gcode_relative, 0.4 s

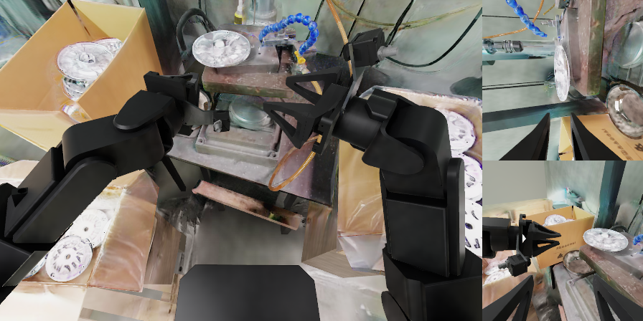R 465 -35 441, 58 81 -13, 81 -58 -1, 63. L 550 117 393, 93 -30 -21, -20 6 -98, 22. Base. Camera 218 25 668, 51 0 -86, 1 -100 0

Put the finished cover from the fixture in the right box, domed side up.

T1 G91 G1 X0.0 Y0.0 Z0.0 A0.0 B0.0 C0.0 S64.0
T2 G91 G1 X0.0 Y0.0 Z0.0 A0.0 B0.0 C0.0 S22.1
M100 (base) 13.4 0.1 0.0
